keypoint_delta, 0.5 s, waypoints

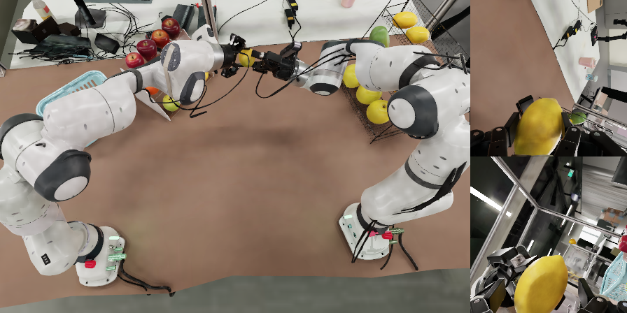R 32 745 709, -94 -34 9, -28 87 41, 87. L 18 742 709, 55 61 58, 29 -78 55, 56. Camera 1158, -2 92 40, 100 2 0

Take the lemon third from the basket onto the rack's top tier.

R500499500483557527519444474 L500499500489533477512469522
